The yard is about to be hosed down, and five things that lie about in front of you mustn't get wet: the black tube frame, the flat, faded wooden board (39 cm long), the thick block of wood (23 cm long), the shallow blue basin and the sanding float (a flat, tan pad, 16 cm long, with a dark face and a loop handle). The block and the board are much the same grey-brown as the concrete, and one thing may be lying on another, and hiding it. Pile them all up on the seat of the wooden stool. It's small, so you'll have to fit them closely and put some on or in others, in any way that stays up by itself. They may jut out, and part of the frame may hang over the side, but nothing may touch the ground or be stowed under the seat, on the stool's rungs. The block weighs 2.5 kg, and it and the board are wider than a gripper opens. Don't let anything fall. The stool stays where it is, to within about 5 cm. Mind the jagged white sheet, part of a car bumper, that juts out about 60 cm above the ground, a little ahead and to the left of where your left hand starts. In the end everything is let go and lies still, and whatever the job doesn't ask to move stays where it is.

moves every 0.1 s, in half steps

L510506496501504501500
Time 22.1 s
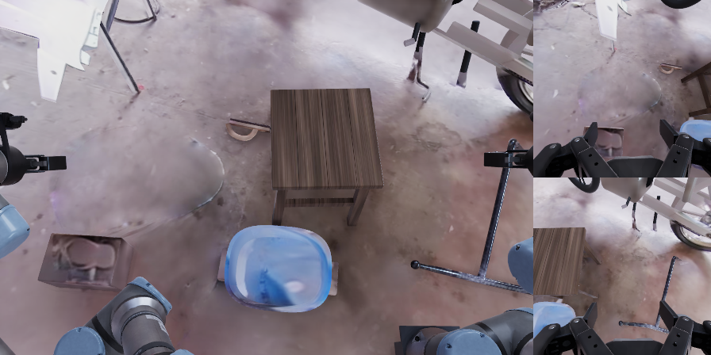C565 R621686350500588548600500501088 L378690351501589547600498502088

L521512494500506503500
L550526484501514507500
L575540478501520510500
L611560464501530516494
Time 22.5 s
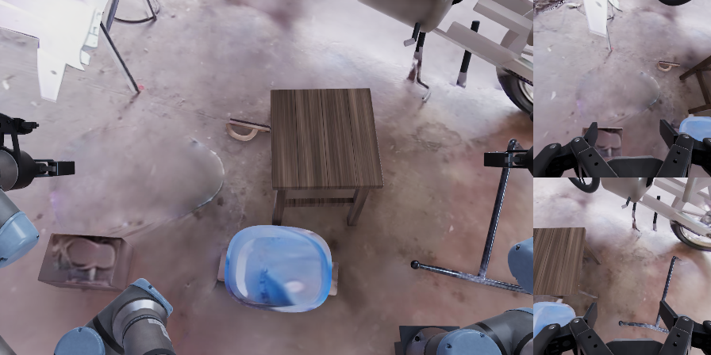C565 R621686350500588548600500501088 L382692350501588547600499498088

L639576456501538518494
L664588448499546523491
L679598441500550524490
L690604437500552527493
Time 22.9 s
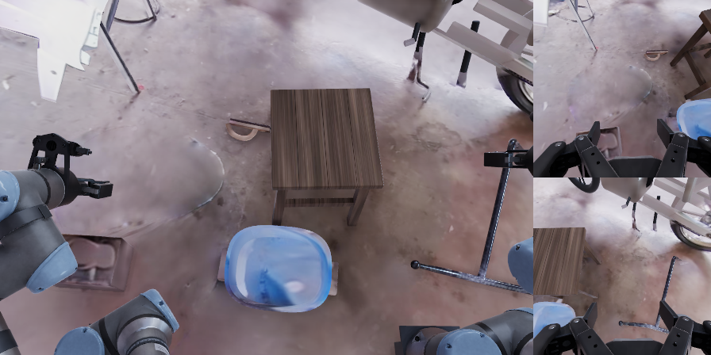C565 R621686350500588548600500501088 L402703344502589546597509479080

L695606435502554526494
L697606433503554527493
L698606432503554527495
L697608431503554527493
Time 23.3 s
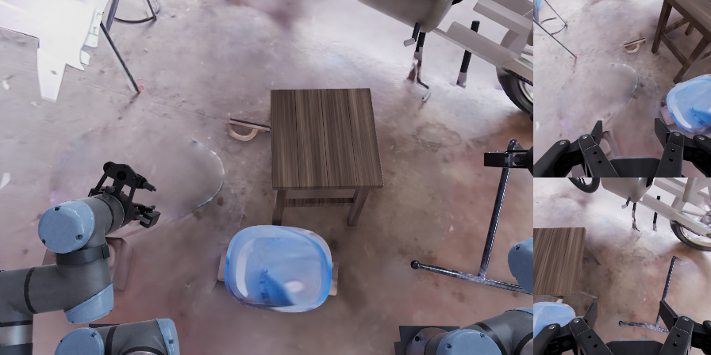C565 R621686350500588548600500501088 L425716336503589546589519458075

L694612430500554527493
L687618426500554527493
L680624421500554527494
L665634411502556526493
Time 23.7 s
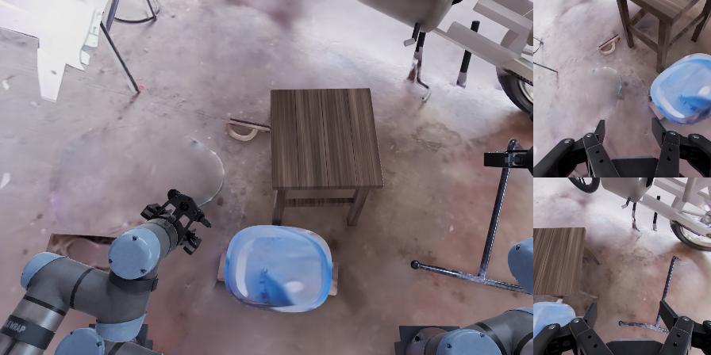C565 R621686350500588548600500501088 L448730328503589545574528439068

L654644405502556526494
L640654396502556526493
L629662389503554527493
L621668386502554528493
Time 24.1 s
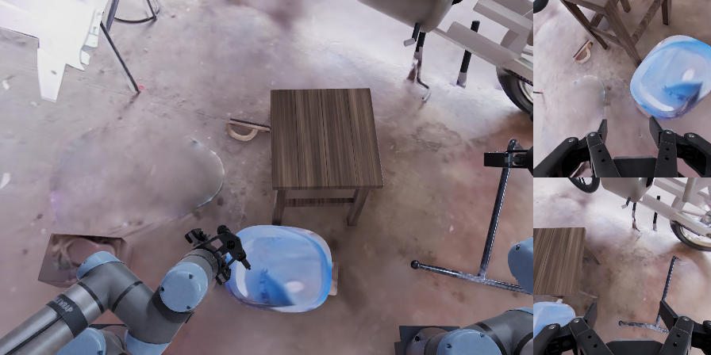C565 R621686350500588548600500501088 L464745318504589545558535426063

L615670383502554528493
L614672382502554528492
L613672380500556527494
L611672382500556527493
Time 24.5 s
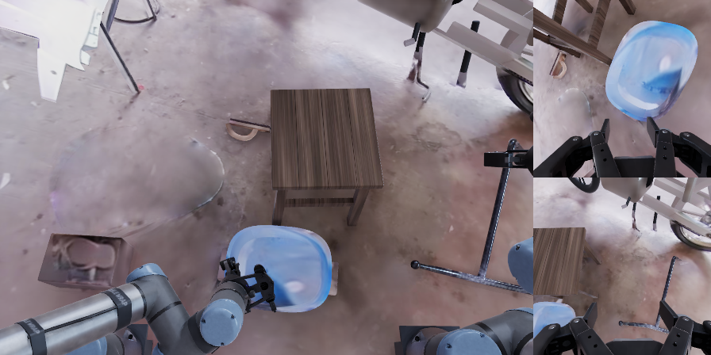C565 R621686350500588548600500501088 L480768302504590544532541415055

L611674382500556527494
L607672391502552526494
L603670400502550523494
L590662423502542520495
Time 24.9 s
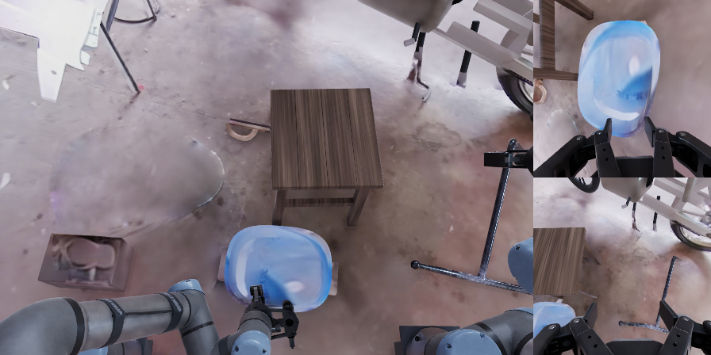C565 R621686350500588548600500501088 L493788289504590544508543410049

L576656441502536517500
L555636468501526513500
L539618489500518508500
L524590502500512506500
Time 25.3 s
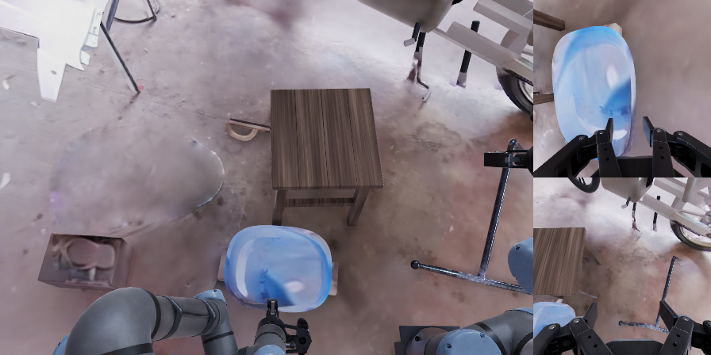C565 R621686350500588548600500501088 L500804284504590544495544410046

L515568511500506503500
L508544509
L505526509
L503514506
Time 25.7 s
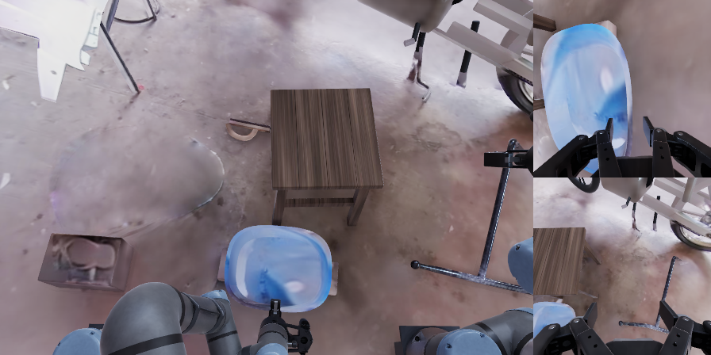C565 R621686350500588548600500501088 L502811285504590543492544410046

L503508503
L501504501
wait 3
L501506501
L500510503
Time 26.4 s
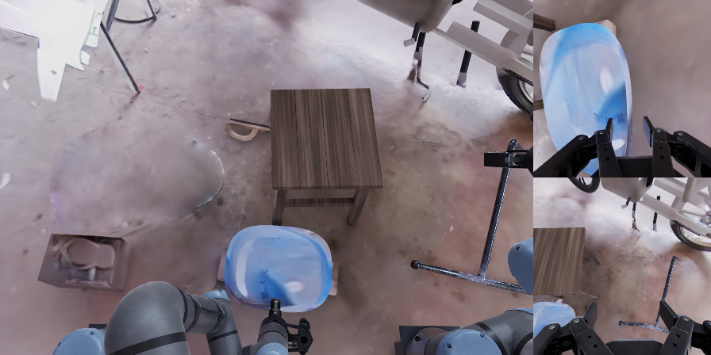C565 R621686350500588548600500501088 L502812286504590543492544410046

L500520506
L500530508
L501542513
L501550516
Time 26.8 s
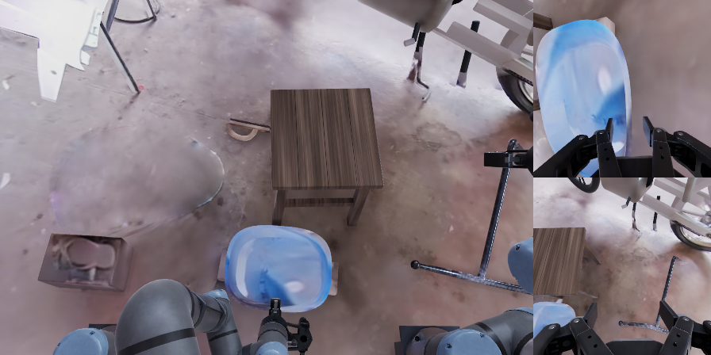C565 R621686350500588548600500501088 L502816286504590543492544410046

L501550518
L502548520
L501540518500500500460
L501534516500500500460
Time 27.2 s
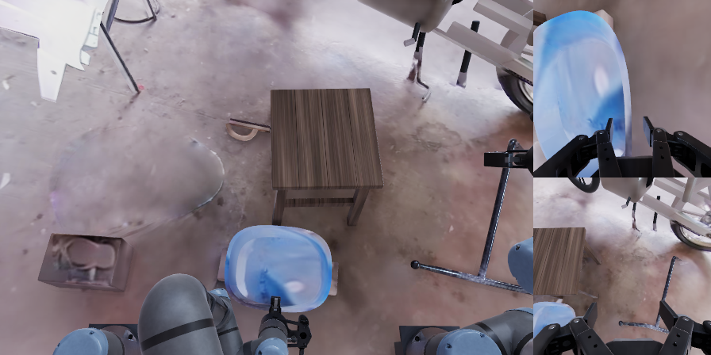C565 R621686350500588548600500501088 L502821289504590543492544410046

L501524510500500500460
L501514507
L501508504500500500466
L500504503500500500481
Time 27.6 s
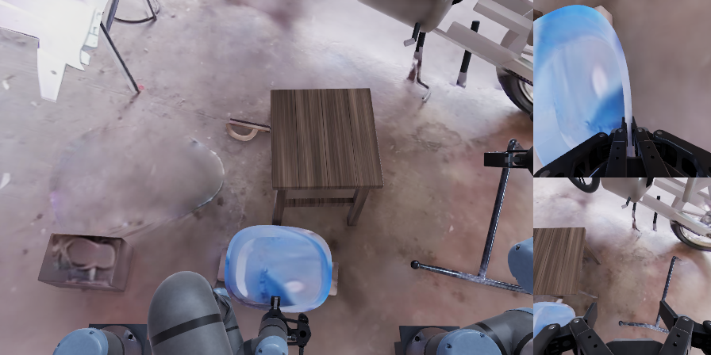C565 R621686350500588548600500501088 L502823289504590543492543410008

L501496501500500500492
L501490501500500500492
L501476501500500500492
L501460501
L501450501
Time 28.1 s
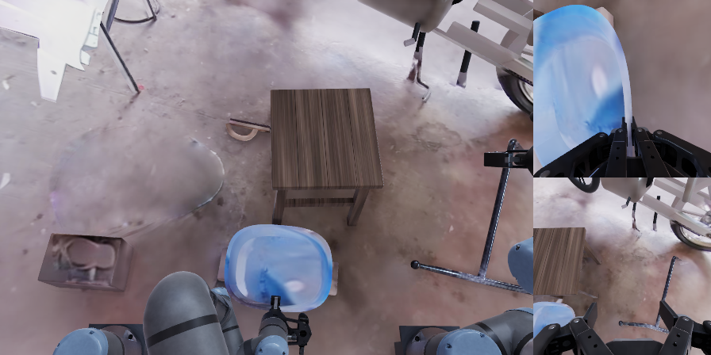C565 R621686350500588548600500501088 L502822290504590543492543410008

L500444500
L500448500
L500456500
L500468500
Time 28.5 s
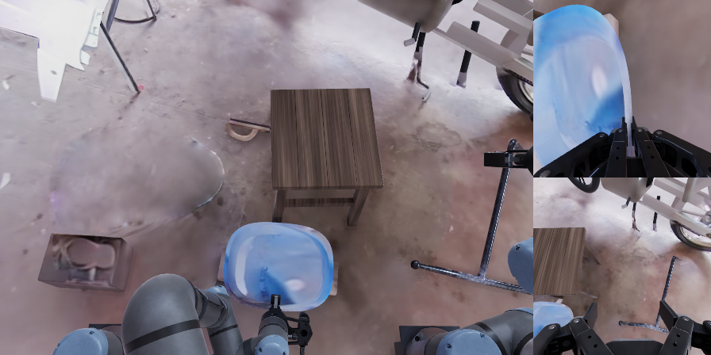C565 R621686350500588548600500501088 L502816290504590543492543410008

L500480500
L500488500
L500492500
L500496500
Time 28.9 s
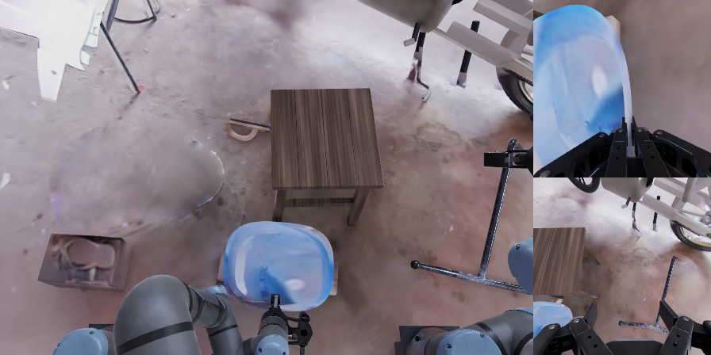C565 R621686350500588548600500501088 L502814290504590543492543410008

L501496501
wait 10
L487500498
L476500498
L449500498500496500492
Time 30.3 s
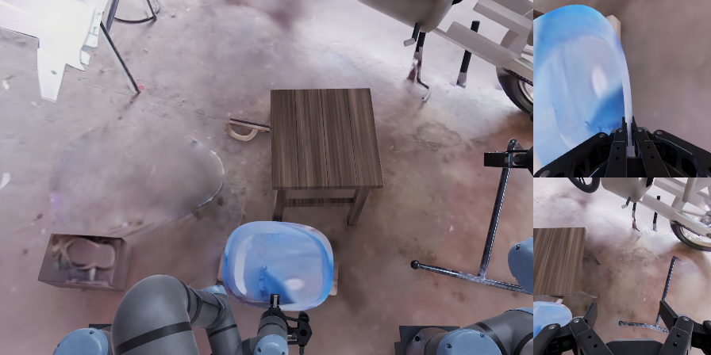C565 R621686350500588548600500501088 L502814290504590543492543410008

L424500497500492500492
L388500499500488500492
L358500500500484500492
L337502514500482500492
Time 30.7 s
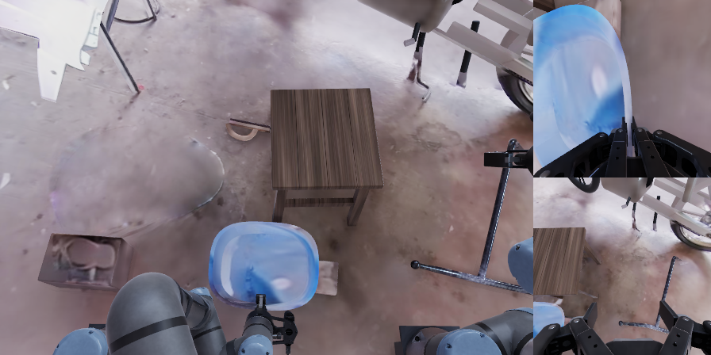C565 R621686350500588548600500501088 L489814290502590543496543410008

L322502528500480500492
L321502553499478499492
L323504573497478500492
L334504601497478500492
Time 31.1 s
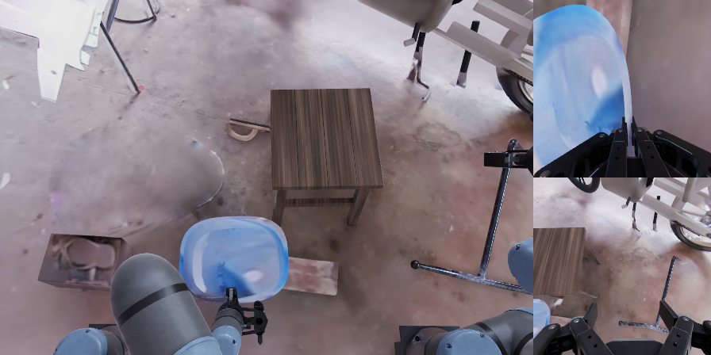C565 R621686350500588548600500501088 L468814296498590543504543410008

L343504622497478500492
L359508643499478501492
L372510659500480500492
L389516672500482500492
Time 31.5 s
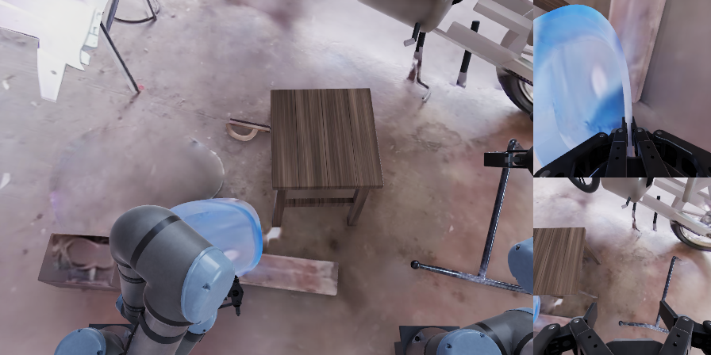C565 R621686350500588548600500501088 L451815313494591542512543410008

L406520681500484500492
L424528692500488500492
L439532700500490500492
L452540696497492500492
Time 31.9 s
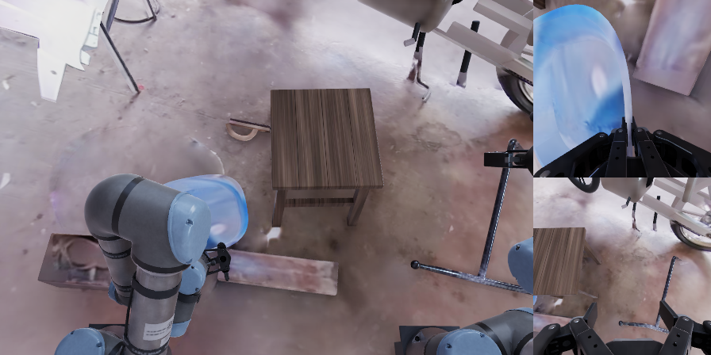C565 R621686350500588548600500501088 L443817332492590542517543411008

L461546691
L469552670
L474558649
L481562615
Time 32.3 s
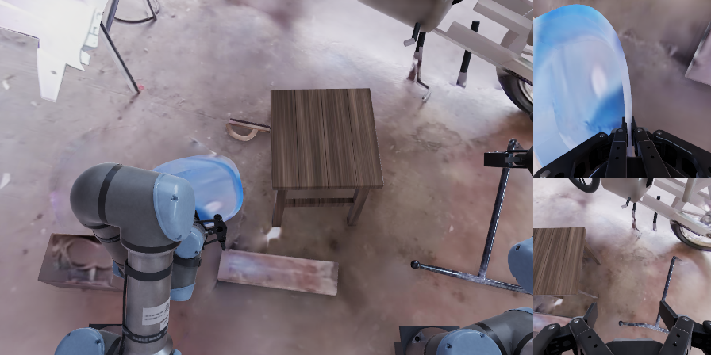C565 R621686350500588548600500501088 L438823357491591541519542411008

L486564586500498500492
L492556553
L496550531
L498538515
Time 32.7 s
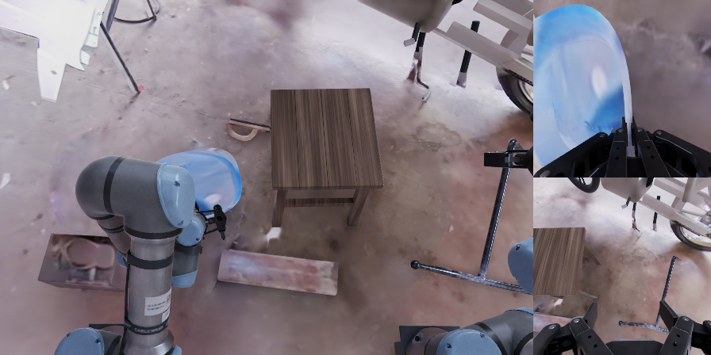C565 R621686350500588548600500501088 L437829365491591541520542411008

L500528506
L500518500
L500512500
L501508499
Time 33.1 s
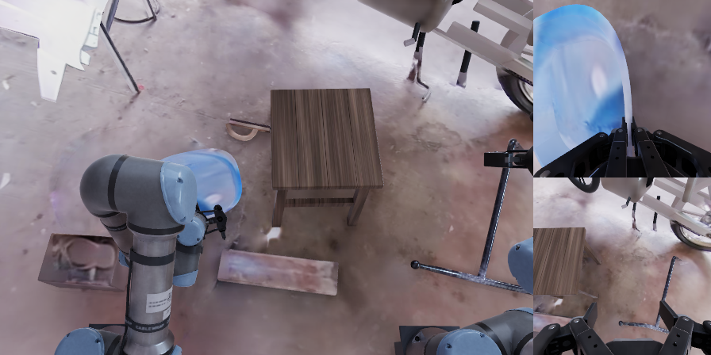C565 R621686350500588548600500501088 L437832366491591541520542412008

L501506499
L500504497
hold
hold
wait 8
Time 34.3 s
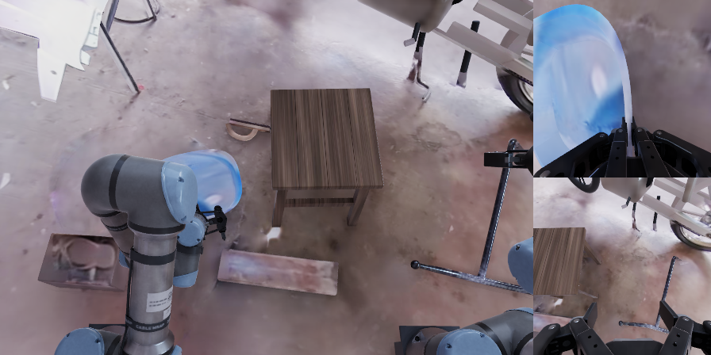C565 R621686350500588548600500501088 L437833365491591541520542411008

R493510495 L500500503500500500539
R486520491499496499500 L500502503500500500539
R468546480496494498500 L500502503500500500539
R453570473493490498500 L500502503500500500539
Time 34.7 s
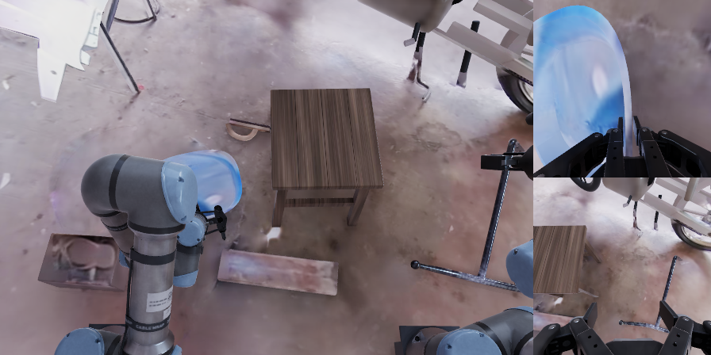C565 R620687349500588547600500501088 L437833365491591541520542412018

R430604459489484497500 L500494497500500500528
R412632448487480495500 L500486494500500500514
R395654439485476495495 L503470486
R385670431485474495495 L505454482
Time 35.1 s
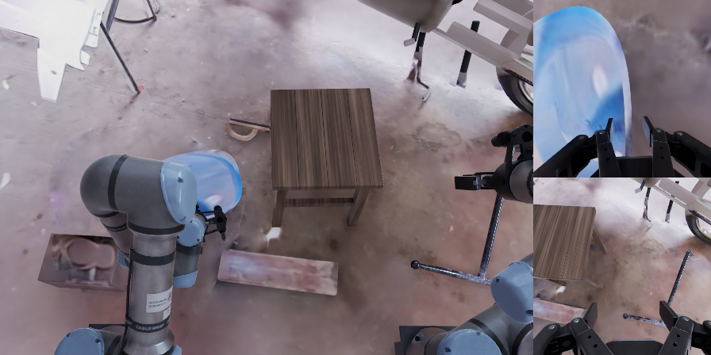C565 R611700344498590543600499508088 L437832365491591541520542412046

R380680428483474494493 L511442471497506500500
R377684425483472494490 L514434462496512501500
R374686425483472494494 L520438457490524501500
R374686425483472494500 L527444453486534502500
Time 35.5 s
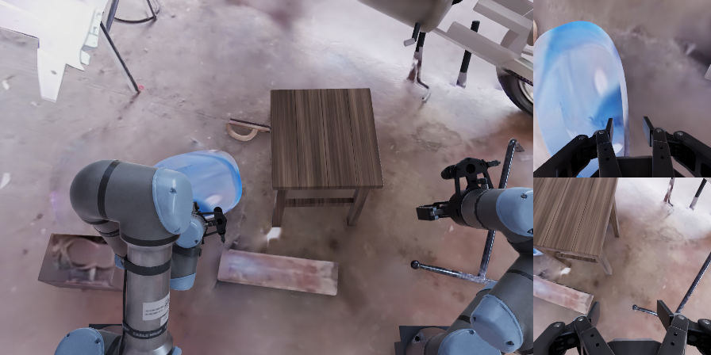C565 R595724335495593536598497521080 L438825361493591540516540410046

R373688424483472494495 L533458450481546503505
R374688422483472494500 L539470448477556505505
R374688422483472494500 L543480447474566505508
R377688423483472494500 L546488447472570504508
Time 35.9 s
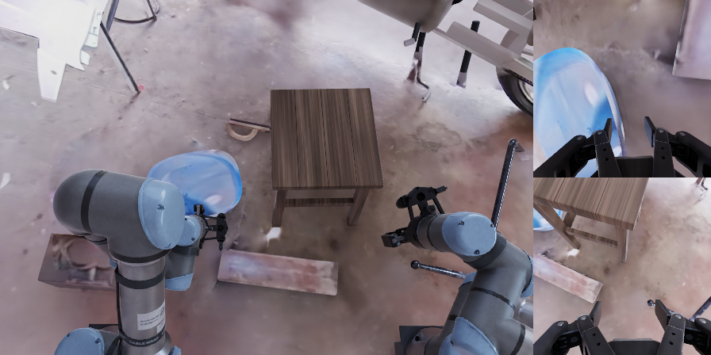C565 R579747326493596528594497533077 L442821355499595532495532405051

R383690423483472494495 L548492445470574503507
R390694422483472494500 L548494445469576504506
R403700424483472494494 L547494448469576504506
R414704424483472494494 L547494448469576504506
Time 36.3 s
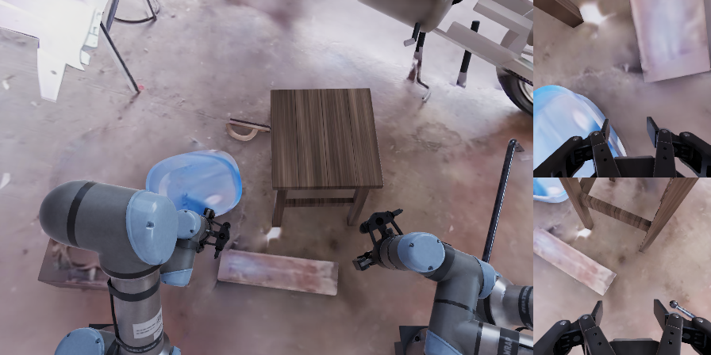C565 R566767318493597522591497542074 L447820349504598521469521407056

R428710425483472494494 L547494448469576504506
R439714425483472494500 L547494448469576504506
R451712429483474494500 L545502451472572504506
R460710433485476495500 L542508454473566503505
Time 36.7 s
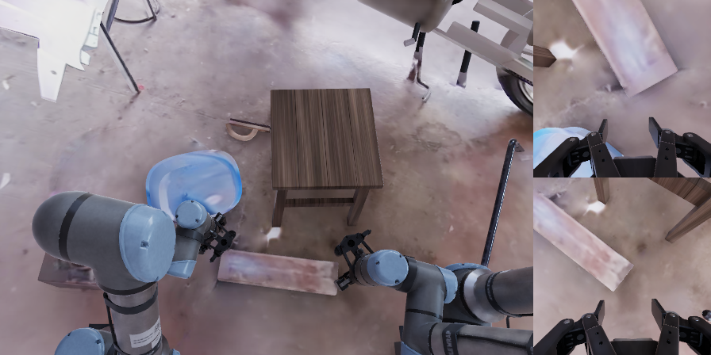C565 R557792310493599514585498553069 L453820343507600506441509420062

R471696442487480495500 L534522460477556502500
R478686452489482497500 L528534469482546501500
R487660465492488497500 L519544477487532501500
R495636477494492497500 L512550484490522501500
